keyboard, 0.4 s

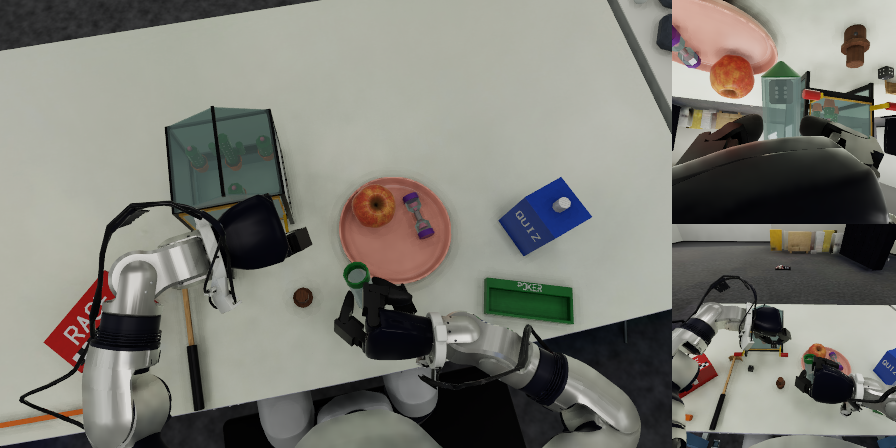R 35 623 95, -34 53 78, -89 7 -44, 33, tips -20 63 131, -21 101 125, -47 35 52. L -94 588 161, 4 97 23, 99 -6 9, 18, tips 20 73 130, 16 93 128, 49 36 55. Camera 755, 0 95 30, 100 0 0

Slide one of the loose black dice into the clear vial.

R> x33 L> d30 r34 s8 k4 q1 l3 x18
